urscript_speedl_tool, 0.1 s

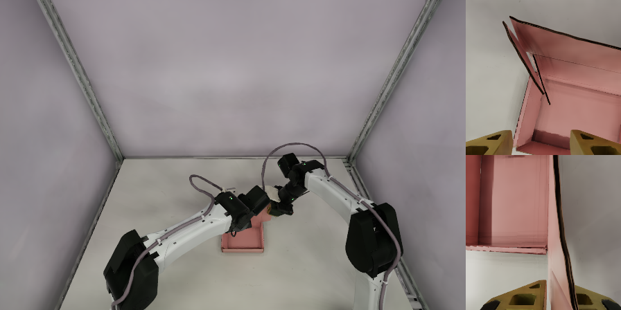R 138 741 450, -46 89 -3, -2 2 100, 1. L -4 709 395, -12 87 48, 97 1 22, 34. Camera 861, 0 71 70, 100 -1 0

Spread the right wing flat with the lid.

speedl(in_tool([0.000, 0.000, 0.000, 0.00, 0.00, 0.00]), a=5) # right
rq_move(255) # right
speedl(in_tool([0.000, 0.000, 0.000, 0.00, 0.00, 0.03]), a=5) # left
rq_move(160) # left
